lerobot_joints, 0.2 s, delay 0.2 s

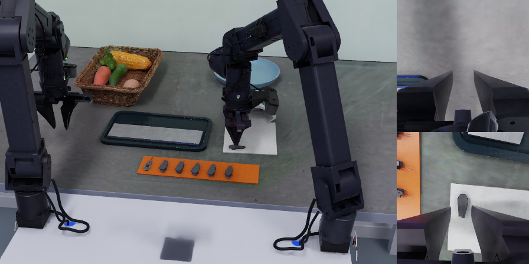R joints 33 122 86 -56 3 117, 321 -86 34, -2 0 -100, 99 13 -2, 26. L joints 7 88 58 -57 2 10, 263 330 77, 2 -1 -100, 5 100 -1, 26. Camera -820 -138 761, 84 11 -53, 12 -99 0
{"right_j1.pos": 33.4, "right_j2.pos": 121.9, "right_j3.pos": 86.0, "right_j4.pos": -56.3, "right_j5.pos": 3.1, "right_j6.pos": 117.1, "right_grip.pos": 29, "left_j1.pos": 7.0, "left_j2.pos": 88.0, "left_j3.pos": 58.0, "left_j4.pos": -56.9, "left_j5.pos": 1.7, "left_j6.pos": 10.0, "left_grip.pos": 30}

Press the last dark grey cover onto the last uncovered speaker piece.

{"right_j1.pos": 33.4, "right_j2.pos": 121.9, "right_j3.pos": 86.0, "right_j4.pos": -56.3, "right_j5.pos": 3.1, "right_j6.pos": 117.1, "right_grip.pos": 31, "left_j1.pos": 9.1, "left_j2.pos": 88.8, "left_j3.pos": 58.6, "left_j4.pos": -56.7, "left_j5.pos": 2.8, "left_j6.pos": 13.6, "left_grip.pos": 31}
